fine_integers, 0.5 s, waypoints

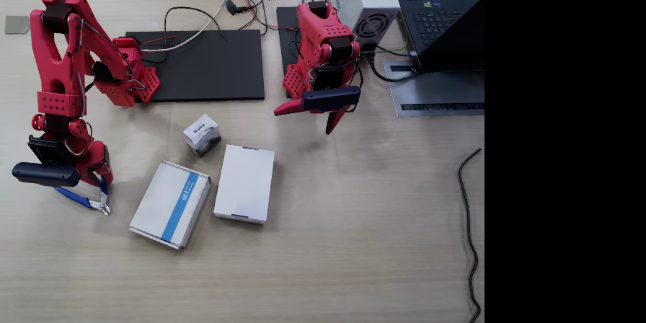R 199 -218 19, 26 -5 -96, 21 -97 11, 12. L 113 194 37, 43 6 -90, -16 99 -1, 115. Camera 347 28 511, -34 2 -94, 3 100 1
19873,-21810,1946,30135,3458,3936,1151,11315,19441,3660,-2231,26853,311,11520

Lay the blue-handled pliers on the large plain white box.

19897,-21795,4353,30165,3451,3822,0,11315,19449,3659,-2240,26852,313,11520
